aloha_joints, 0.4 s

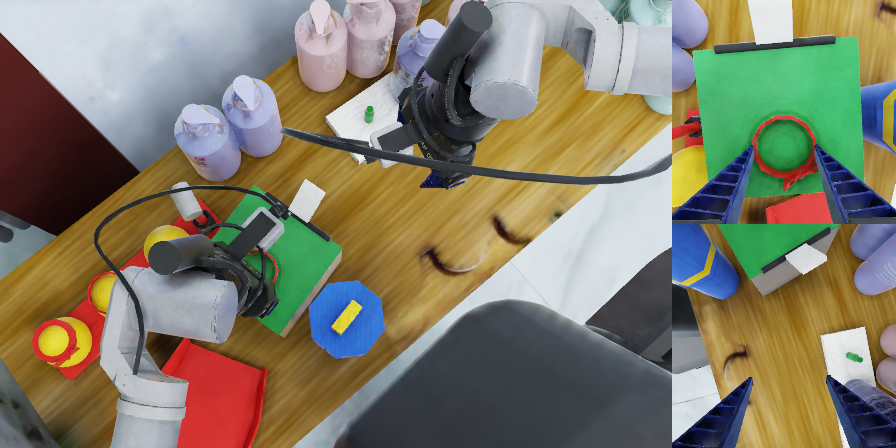R joints -22 -73 30 -113 -78 66 -128, 310 -271 208, 10 33 -94, 96 -29 -1, 75. L joints -42 22 -43 -86 46 77 121, 354 -7 134, 5 -36 -93, -99 -13 0, 61. Camera 173 -1 1135, 15 -14 -98, -68 -73 0
[-0.729, 0.381, -0.744, -1.509, 0.801, 1.342, 2.118, 0.59, -0.383, -1.282, 0.525, -1.978, -1.354, 1.152, -2.238, 0.73]

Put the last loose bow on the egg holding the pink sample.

[-0.732, 0.395, -0.729, -1.540, 0.806, 1.369, 2.087, 0.53, -0.383, -1.282, 0.525, -1.978, -1.354, 1.152, -2.238, 0.74]
